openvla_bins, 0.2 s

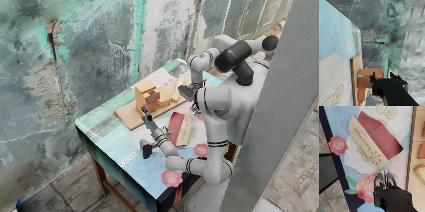R 220 3 1420, 17 63 76, -59 -55 58, 26. L -75 40 1253, -47 -61 64, 0 -73 -68, 63. Camera 1040, 0 -73 -69

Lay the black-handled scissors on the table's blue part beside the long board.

145 118 139 127 126 126 0 128 128 128 128 128 128 255
